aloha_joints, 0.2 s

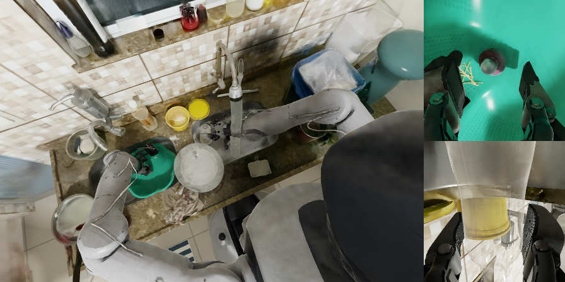R joints 13 -86 -60 -80 -156 -1 34, 497 96 7, 46 80 -38, -87 50 0, 59. L joints -1 -40 36 -60 30 -43 -21, 457 439 -95, 8 -10 -99, -90 -43 -3, 54. Camera 190 179 818, 28 -11 -95, -38 -92 0
[-0.026, -0.691, 0.634, -1.040, 0.531, -0.742, -0.367, 0.44, 0.219, -1.493, -1.051, -1.396, -2.723, -0.013, 0.596, 0.49]

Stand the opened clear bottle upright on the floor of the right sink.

[-0.027, -0.688, 0.633, -1.047, 0.530, -0.738, -0.370, 0.50, 0.205, -1.499, -1.054, -1.380, -2.725, -0.010, 0.599, 0.15]
